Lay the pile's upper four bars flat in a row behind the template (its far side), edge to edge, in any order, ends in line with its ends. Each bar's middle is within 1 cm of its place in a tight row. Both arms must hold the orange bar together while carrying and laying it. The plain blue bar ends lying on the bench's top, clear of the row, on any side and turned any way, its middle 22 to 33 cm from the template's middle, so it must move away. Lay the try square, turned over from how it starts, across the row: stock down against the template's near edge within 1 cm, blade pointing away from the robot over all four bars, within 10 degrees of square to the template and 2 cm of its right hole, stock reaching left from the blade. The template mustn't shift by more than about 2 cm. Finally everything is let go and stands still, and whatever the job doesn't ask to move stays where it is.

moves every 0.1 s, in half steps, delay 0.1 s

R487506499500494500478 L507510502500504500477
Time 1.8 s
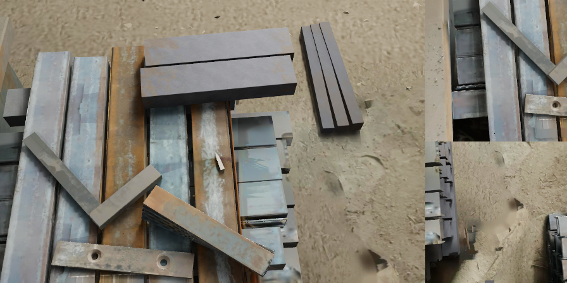C560 R584607308500588547600501499094 L422606310501588548600499501094

R475512496500488500478 L514520505498510501477
R450526492500478500488 L527540510497518502489
R429534487501468502500 L540548518500528503500
R433526487503470500500 L540540518502528503500
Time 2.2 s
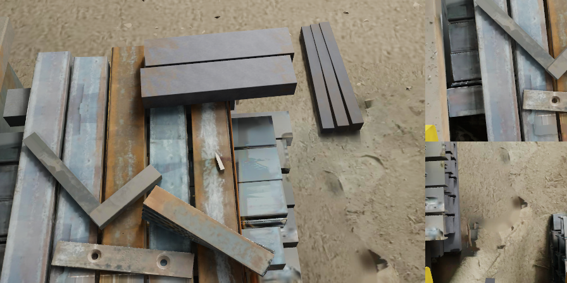C560 R579610308497589545600501505073 L424612311503590544600498497072

R430524489506468501500 L541540522505530504500
R427526491507466502500 L545540524507532502500
R424530491507464502500 L548544525504534502500
R421530491505462504500 L550548525504536502500
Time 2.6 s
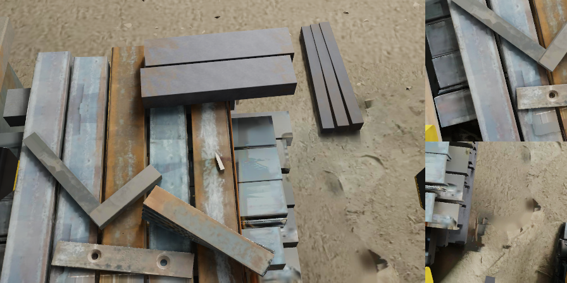C560 R568616305490589544598501522072 L430622312507591540598500483072

R420530492507462502500 L551550529506538501500
R422530492505464504500 L551554529503536500500
R421530491505462504500 L552558531500536500500
R420530492505462504500 L555558532500538500500
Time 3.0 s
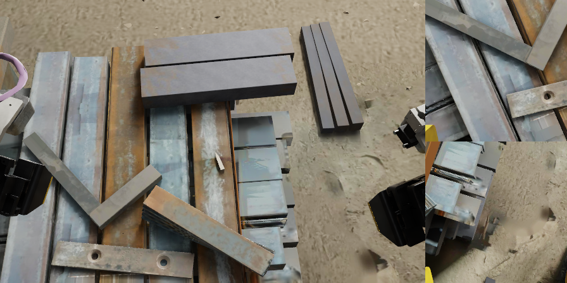C560 R556622303481589541592501540072 L437631315512592537594501466072

R421528491506464505500 L553558528502536499500
R419530490506462505500 L554558527502536499500
R419530490506462505500 L554560527502538499500
R421528491506464505500 L554558527500538497500
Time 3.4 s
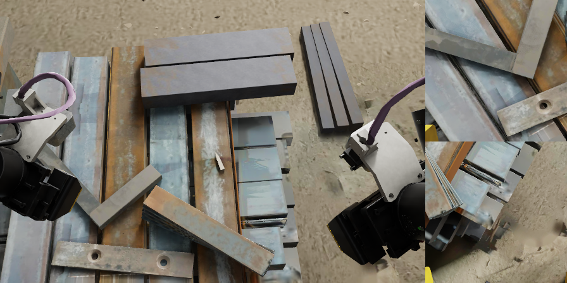C560 R544629302473589537583501556072 L444642317517593532587501451072

R420532492504462505500 L550560525499536498500
R418536493504462505500 L549562523497534500500
R421538493501462504500 L550558521497532500500
R423546497500464503500 L541560515494526502500
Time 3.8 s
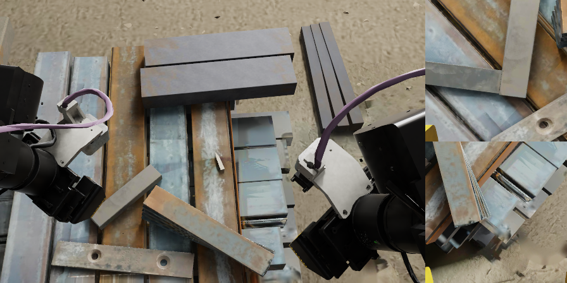C560 R532634300466588533570501571072 L450652321520595526578500438072

R430550502500468503500 L530556510492520503500
R435554503500470503500 L523552508492516506500
R452552503500478500500 L515540504492512506500
R466544505499484498500 L508530501495508506500
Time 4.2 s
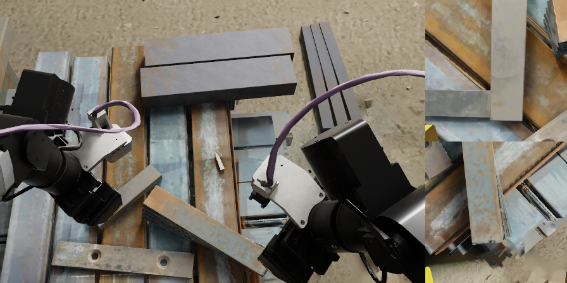C560 R522643300463589526559501580072 L455660322520596520572499431072

R475538503499488498500 L503518498496504505500
R482534503499490498500 L502514499
R488532497498492497500 L502514496497504502500
R489526495498492497500 L502516496494504502500
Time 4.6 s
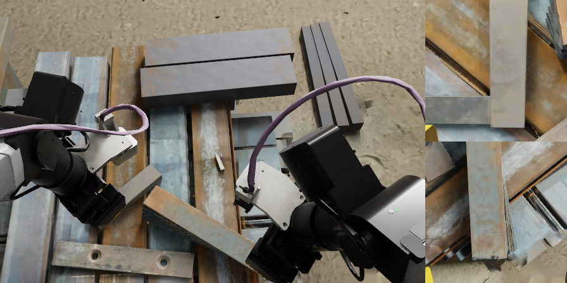C560 R519648301463590524556501583072 L455662323518597519571500430072

R492524496498494497500 L504516495494504502500
R496526495496494495500 L504514495494504502500
R500528493496496495500 L504508495
R500528493496496495500 L504506495
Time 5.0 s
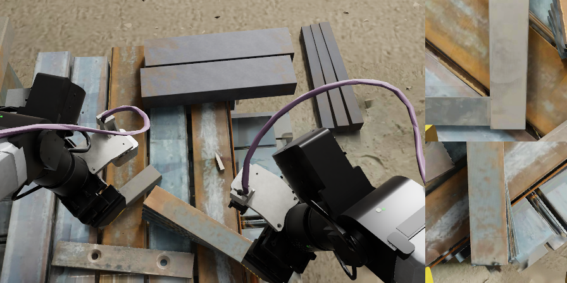C560 R518651302463590523555501584072 L455664323518597518571500430072

R499520491496496495500 L504506495
R498514494 L504506495
R500510493 L504506495
R500508493 L504506495
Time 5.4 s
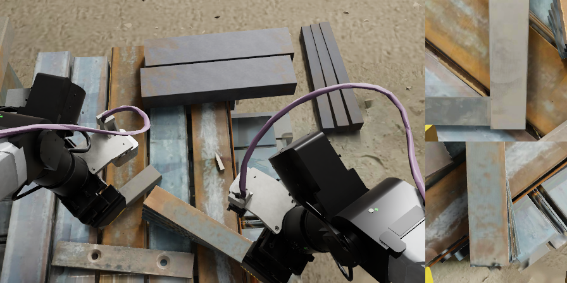C560 R518653302464591522555501584072 L455664323518597518571500430072

R500508493 L504506495
R500508493 L504506495
R500508493 L504504495
R500508493 L502502496
R500508493
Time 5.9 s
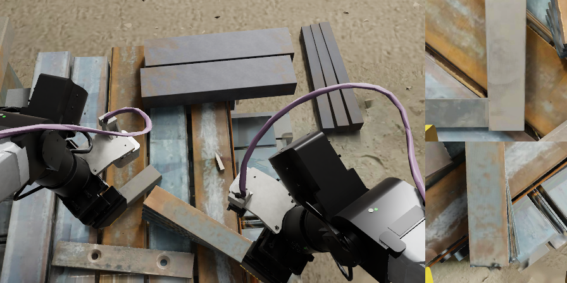C560 R518653302464591522555501584072 L455664323518597517570500429072

R500508493
R501508494
R501506494
R502504496
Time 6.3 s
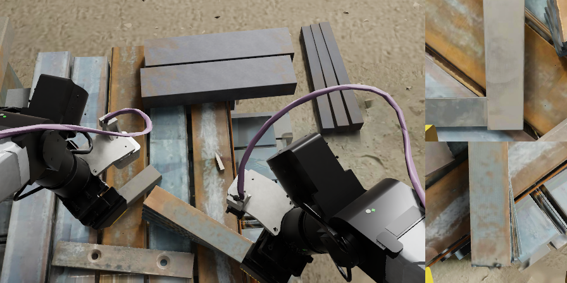C560 R518653301464591521554501584072 L455665322517597516570499429072

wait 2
L502498503
L501498504
L501498504
L501496504
L501496504
L501496504
L501496504
L501496504
L501496504
L501496504
L505506506503500498486
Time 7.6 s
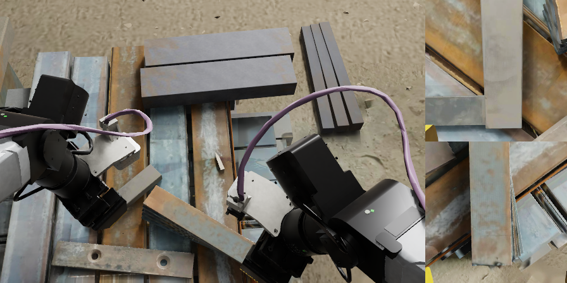C560 R518654301465591521553501584072 L455665322517597515570499428072

L510516510505500496486
L517540513506500495492
L522562514505500494500
L519576509502498496500
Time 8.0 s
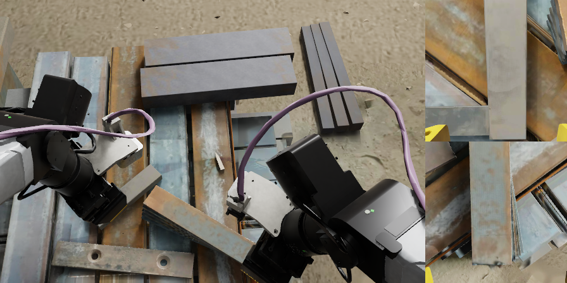C560 R518654301465591521553501584072 L457668323518597517569500428058

L514576509500496497500
L511558509502496499500
L506546508
L504532505
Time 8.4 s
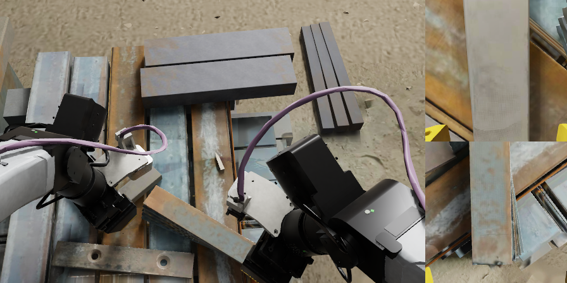C560 R518654301465591521553501584072 L458678324518597515569499427058

L498526501
L499518498500496500500
L498514497
L498514494498496501460
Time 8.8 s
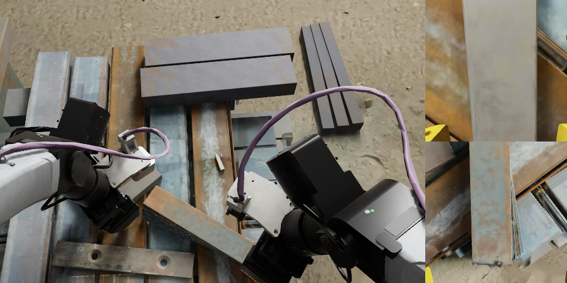C560 R518654301465591521553501584072 L459680325518597516568499427058

L498510494498496501460
L498510494498496501461
L496510495500496500469
L496510495500496500469
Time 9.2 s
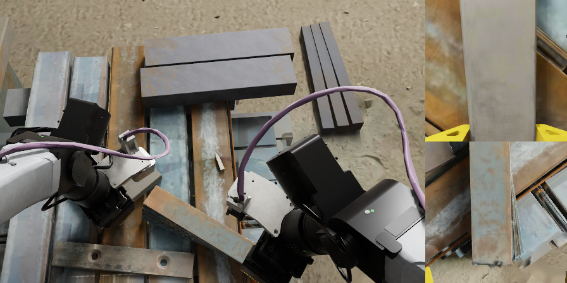C560 R518654301465591521553501584072 L459680325518597516568499427032

L496510495500496500469
L494510502
L491508509
L486504528500494500490
L480502544
L473500564500494500490
L466498572501494502490
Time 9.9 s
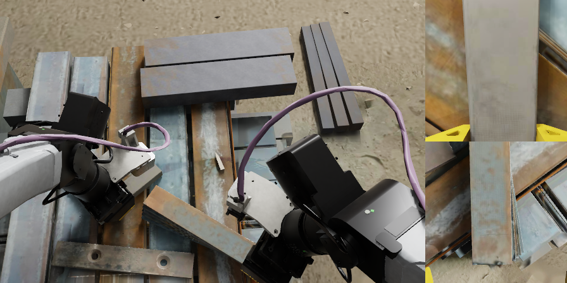C560 R518654301465591521553501584072 L458680328518597515569498428032

L463498574
L461496573501496502490
L462498567
L463498564
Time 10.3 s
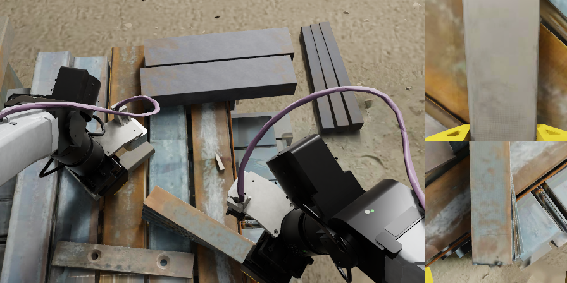C560 R518654301465591521553501584072 L454681341518597515571498430032

L469498550503498500490
L474498536
L481498519501498502525
L485498513501498502525
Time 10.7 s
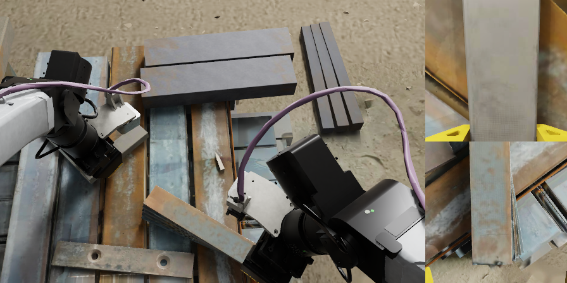C560 R518654301465591521553501584072 L452681346518597516571498430032

L487498509501498502522
L488500507
L488500507
L488500507
L486488505
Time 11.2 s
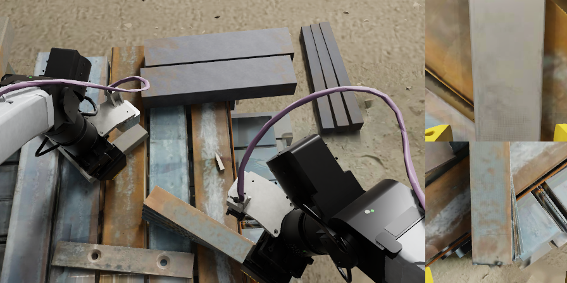C560 R518654301465591521553501584072 L451680347518597516571498430055

L488476504
L492456499500504500500
L496438495502510499500
L507432485502524496516
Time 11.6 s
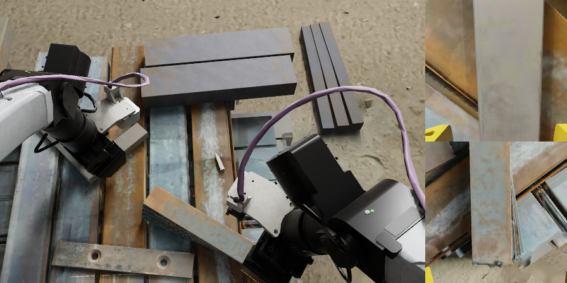C560 R518654301465591521553501584072 L451678348518597515571498429055

L518428477504534492516
L529426472506544488509
L536428468505550486500
L540430466507554485500
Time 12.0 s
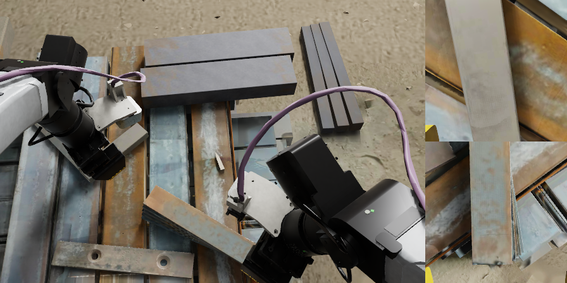C560 R518654301465591521553501584072 L453672345521597512559497420071

L544432465505556484500
L546432461505558484500
L546430461505556484500
L547430459505556484500
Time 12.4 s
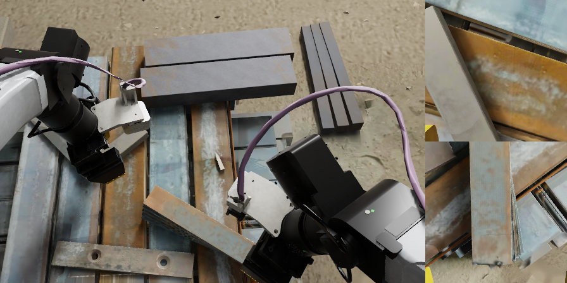C560 R518654301465591521553501584072 L458667342529596506537495407071

L545430457504556482500
L545430457504558482500
L544430455504556482500
L543436451501556482500
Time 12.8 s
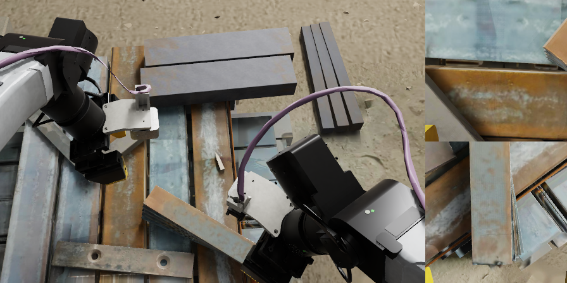C560 R518654301465591521553501584072 L464660338535594499510495401071

L544440448500556483500
L543442447499556481500
L541448448497556482500
L540464446495554486500
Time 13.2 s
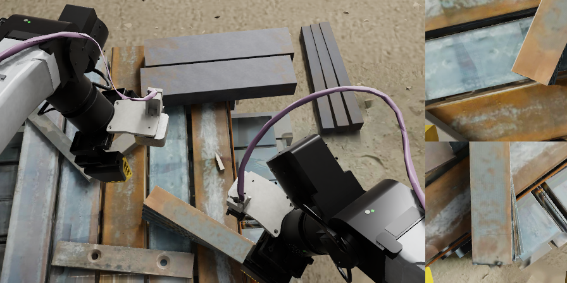C560 R518654301465591521553501584072 L470652334539592493483499401071

L540480446492554489500
L532504449491544494500
L524516458490532497500
L514518465492522499500
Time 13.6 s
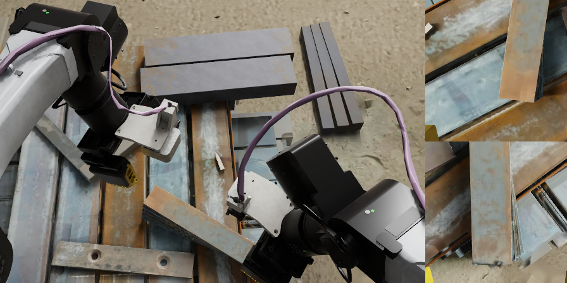C560 R518654301465591521553501584072 L476649329539591484458502409071

L509522469492516499500
L506524471490514500500
L505524476491510501500
L504522482494510502500
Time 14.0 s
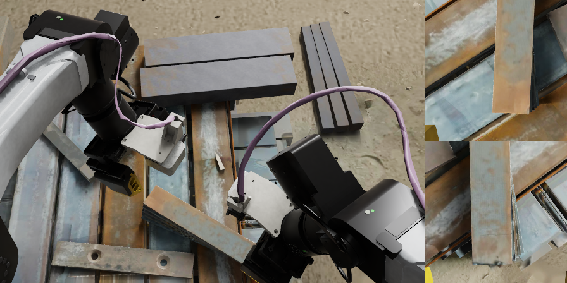C560 R518654301465591521553501584072 L477651327537591481452501412071

L504526482495508504500
L503526483495506504500
L499520486494504502500
L499512488494504502500
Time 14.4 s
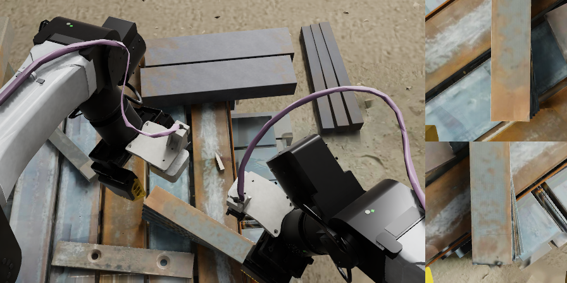C560 R518654301465591521553501584072 L478654326536591479449501414071

L497508490494502502500
L497508490494502502500
L497508490494502502500
L497506490494502502500
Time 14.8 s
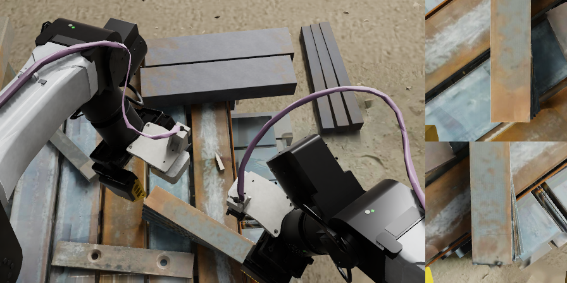C560 R518654301465591521553501584072 L478654326536591479449501414071

L497506490493502500500
L497506490493500500500
L499504488
L499504488
L499504488
L499504488
L499504488
L499504488
L499504488
L497504490
L497504490
L497502490
L499502491
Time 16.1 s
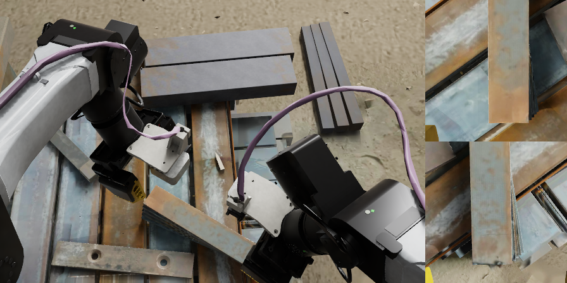C560 R518654301465591521553501584072 L478655326535591478448500414071

L499502491
L500502493
L500500493
L500500493
L500500493
L500500493
R489508505501498504512 L500508493495500496512
R477516509503498508512 L500516493494498492512
R456532517509494516506 L500532493491496484506
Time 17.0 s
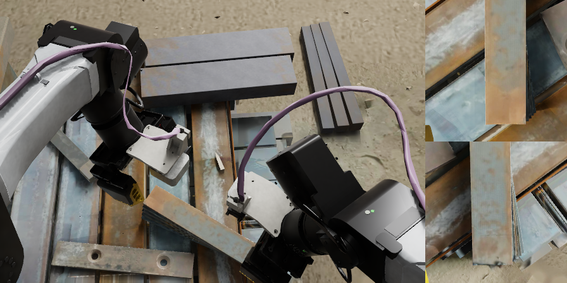C560 R518654301464591521553501585081 L478655325535591477448498414080

R437548526513492521500 L502540496490494475500
R435548530511492522500 L502536506492492476500
R434554536511494522500 L501546512495492476500
R435554540514494522500 L505554511499494478500
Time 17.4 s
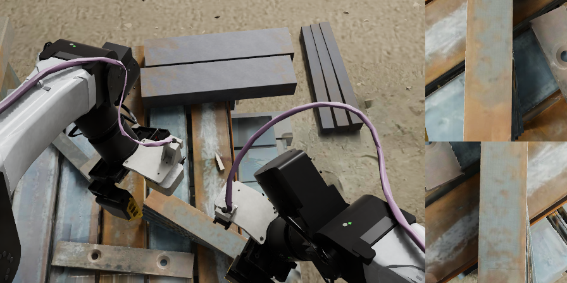C560 R512662302458588522549502587084 L477662322541586471451494413083

R443548534511496519500 L506548508499496481500
R458550528508498511500 L504550512503496488500
R470544524506500508500 L503546515509496491500
R478546521502500503500 L501544512509498496500
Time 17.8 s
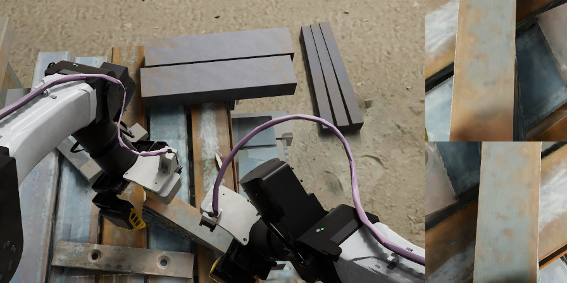C560 R506670305452585524547502588084 L477671320546583469452494413083

R485536513 L501530514509498496500
R490534510500500500478 L502526516509498499490
R491528509500500500478 L501526514509498499490
R493532508500500500489 L500528510506498501494
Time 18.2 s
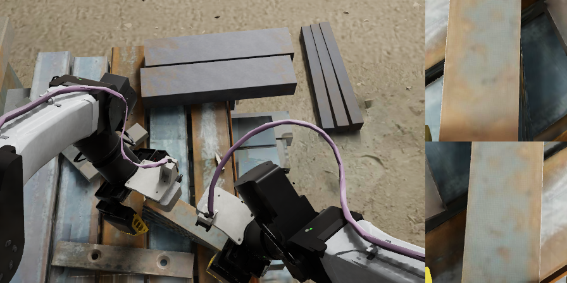C560 R505675307452584524547502588062 L477677321547583471452497412074

R495532504 L499524508
R497530502 L497522510
R496530505499500498500 L496520508504496502500
R496530505 L498522507505498504500
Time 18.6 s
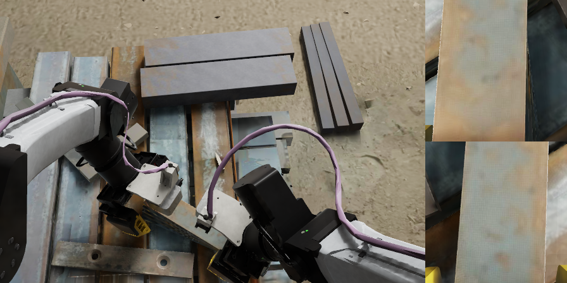C560 R505678307452585524547502588062 L477679321547583472452497412073

R498528504 L496520505505498504500
R498524504 L496518508505498504500
R498520504 L496512508
R498518504 L496510508
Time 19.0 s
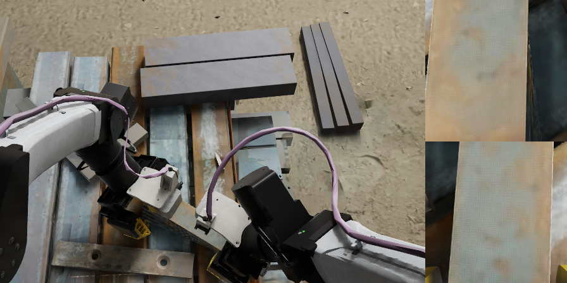C560 R504680307452585523547502588062 L477681321547584472452498412073

R498516504 L496510508
R500514503 L496510508
R500514503 L496510508
R500514503 L496510508
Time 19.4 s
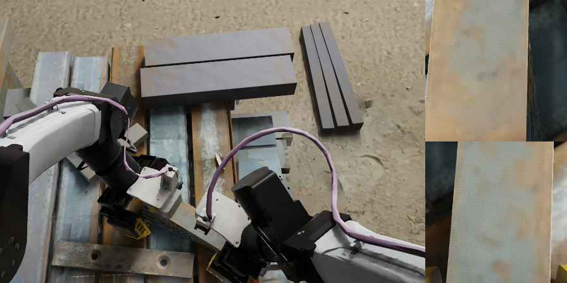C560 R504681307452585523547502588062 L477681321547584473452498412073

R500516503 L495510506
R500516503 L494510505
R500512503 L495510504
R500512500 L495510504
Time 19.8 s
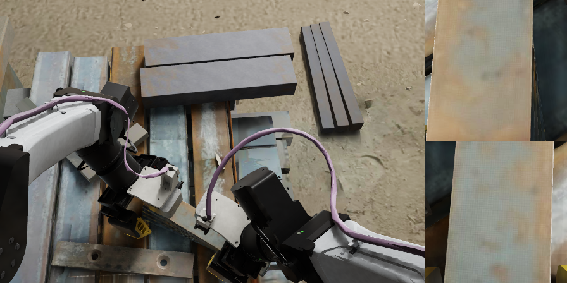C560 R504681308452585524547502588062 L477681321547584473452499412073

R500512500 L495510504
R500512500 L494510505
R500512500 L494510505
R502512499 L495510504
R502512499 L495510504
R505512496 L495510504
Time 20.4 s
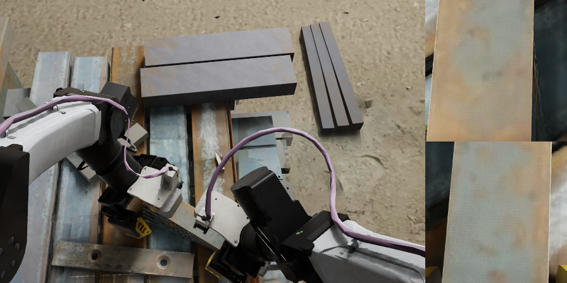C560 R504681308452584524547501588062 L477681321548584473452499412073

R505512496496502495500 L494510505
R505512496496502495500 L495510504
R505512496496502495471 L494510505501498504460
R505512496496502495471 L494510505501498504460
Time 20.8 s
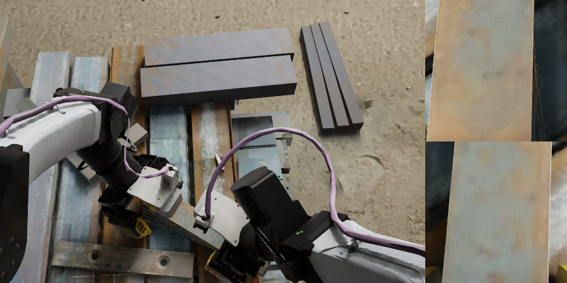C560 R503681308451584524547501588049 L478681322548584474453500412054

R506512495496502495485 L490508497499498506479
R506512495496500495494 L493508498498500504494
R506512495496500495494 L493508498498500504494
R506512495496500495494 L492508496498500504494
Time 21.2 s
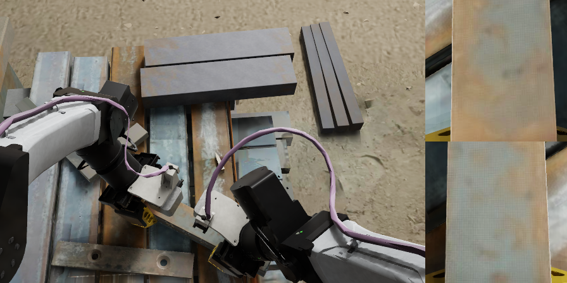C560 R503681308451584524547501588039 L477681322548584475453500412039

R504510499496498495504 L490508500498498504504
R501510504496496495500 L488508501498496504500
R495508516496492495500 L481506509498492504500
R488508528496486495500 L477506516498488504500
R479506540498482497500 L470504524499484506500
R476504545499478498500 L468502528499482506500
R475502548499478498500 L467502529499482506500
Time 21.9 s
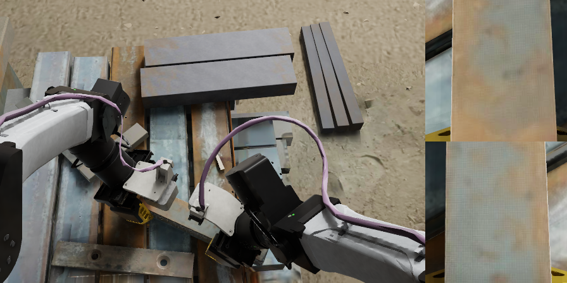C560 R502681312452585521543502590039 L475681324549584477458500409039

R500500500500500500500 L500500500500500500500
R500500500 L500500500
R512500486500506500500 L507500492
R509500491496506498500 L504500492
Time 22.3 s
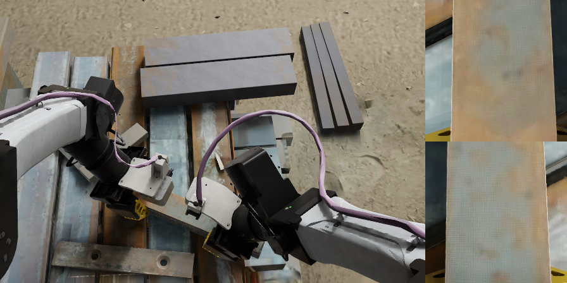C560 R501681314450584521540501592039 L474681326550584479461500408039

R509502491495504496500 L502500493
R509500491495504496500 L502500493
R510500493495504496500 L501500494
R509498496495504496500 L502498496
R507494502495502496500 L498496501498500501500
R507492510495500496500 L496496505498498501500
R504492519495496496500 L491496511497492500500
R500492527495490496500 L487494517497488500500
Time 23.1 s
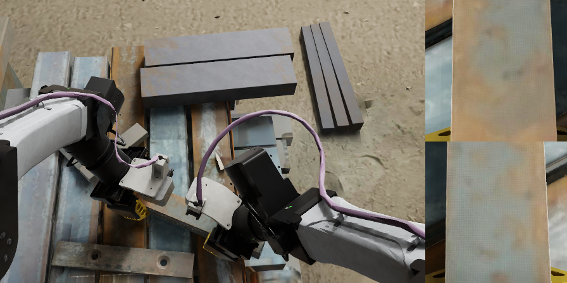C560 R501681314450584520540501592039 L474681326550584479461500408039

R496492535496486498500 L487494519498486501500
R493492542499486498500 L483494525498484501500
R493492545500486500500 L483494527498484501500
R491492546501484502500 L483494527498482501500
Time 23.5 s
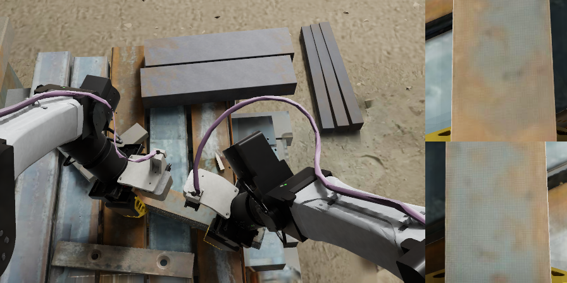C560 R500681318451586513532504595039 L472681328551584481468498405039

R494492546501484502500 L483494527498482501500
R493492545501486502500 L484494526500482500500
R494492539504488502500 L485494523501486502500
R496492532504492502500 L488494521501490502500
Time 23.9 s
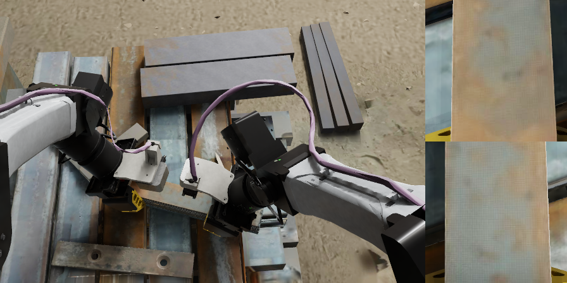C560 R499681322450586509526505596039 L471681330552584484475497403039

R500500500500500500500 L500500500500500500500
R500500500
hold
R504500499
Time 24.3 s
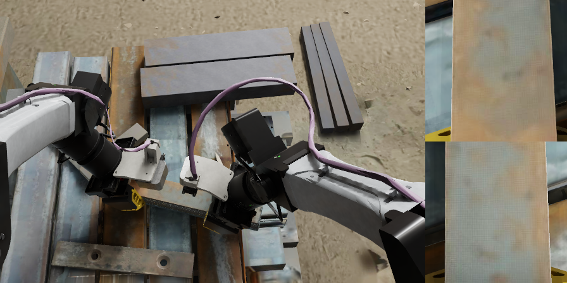C560 R499681323450586509525505597039 L471681330552584485476497403039

hold
R504500499500502500531 L499500498500502500531
R504500499500502500531 L499500498500500500531
R506500498499502498519 L501500502502502499519
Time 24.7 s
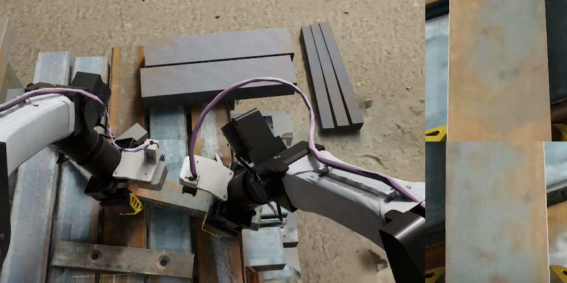C560 R499681323449586509525504597060 L470681329552584484476496403060

R506500498 L505500506
R506500498 L506500508
R506500498 L506500508
R506492498 L506492508
R506484498 L506484508
R508460497 L506458508
R510434497 L506434508504502499500
R524408495501504494500 L508406507507502502500
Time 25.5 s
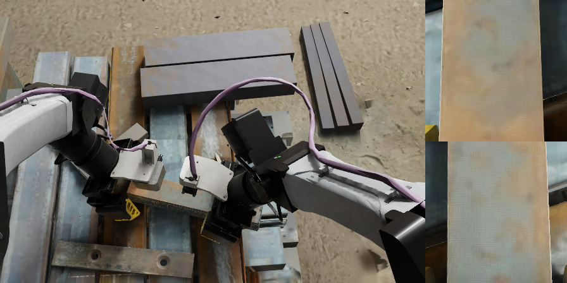C560 R499680322450586508525506597070 L469681329552584483477495403069

R533386498505502494500 L509386506508502507500
R550388493506502491500 L513380501510502510500
R566400492503502488500 L513384498511500515500
R562430487499502486500 L507406492508500514500
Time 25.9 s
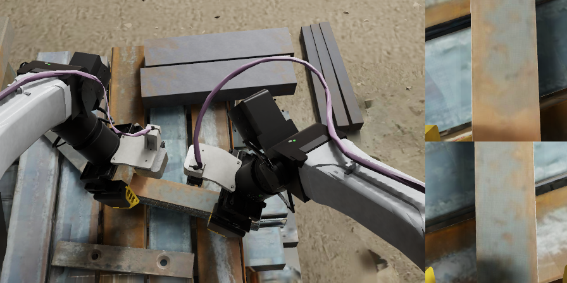C560 R504665321453588509526504597070 L471669331547587485475497403069

R551450488499500486500 L503426490504498512500
R530466490500498490500 L500444493503498508500
R518472494 L499454496
R511470502 L502456499
